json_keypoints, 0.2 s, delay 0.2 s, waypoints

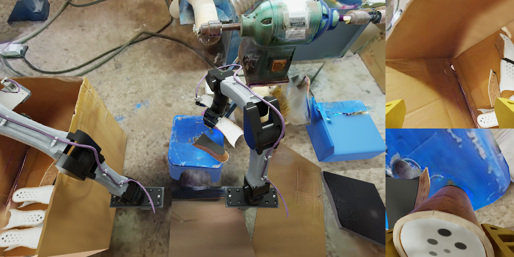R 311 -87 297, -10 10 -99, 79 -59 -14, 59. L 187 565 563, 59 29 -76, -35 -75 -56, 74. Camera -182 5 1137, 47 0 -88, 0 -100 0
{"right": {"points": [322.6, -99.7, 415.9, 279.1, -64.0, 302.8, 342.1, -110.8, 291.6]}, "left": {"points": [117.0, 529.7, 653.9, 171.0, 529.2, 536.8, 204.0, 599.9, 589.6]}}

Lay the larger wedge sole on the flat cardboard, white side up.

{"right": {"points": [289.2, -168.7, 405.2, 256.4, -144.8, 290.6, 284.9, -170.0, 283.7]}, "left": {"points": [116.7, 529.0, 653.3, 170.5, 528.2, 536.0, 204.0, 599.3, 589.4]}}
